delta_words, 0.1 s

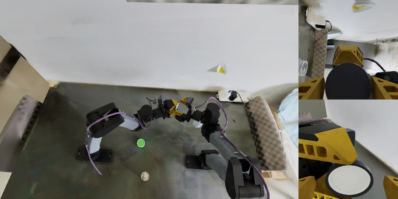R 163 748 362, -82 17 54, 55 0 83, 74. L 148 749 366, 93 -7 36, -12 -99 11, 49. Camera 930, 0 88 48, 100 0 0

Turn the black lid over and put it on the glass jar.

R up 1 tipaway 0 open 2 L right 0 close 8
